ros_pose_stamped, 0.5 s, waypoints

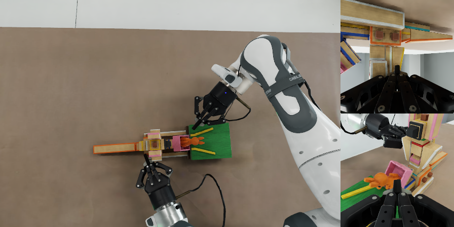R 518 -98 142, -71 61 -34, 65 76 0, 2. L 414 64 118, 86 40 -32, -43 90 0, 0. Camera 452 1 864, 15 -2 -99, 0 -100 2
right_pose: {position: {x: 0.5177, y: -0.0978, z: 0.1419}, orientation: {x: -0.284, y: -0.768, z: -0.201, w: 0.538}}
right_gripper: {position: 0.0015}
left_pose: {position: {x: 0.4136, y: 0.0642, z: 0.1181}, orientation: {x: -0.179, y: 0.793, z: 0.127, w: 0.568}}
left_gripper: {position: 0.0000}

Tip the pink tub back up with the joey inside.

right_pose: {position: {x: 0.5106, y: -0.0919, z: 0.1373}, orientation: {x: -0.283, y: -0.769, z: -0.200, w: 0.537}}
right_gripper: {position: 0.0010}
left_pose: {position: {x: 0.4158, y: 0.0455, z: 0.1043}, orientation: {x: -0.173, y: 0.800, z: 0.122, w: 0.561}}
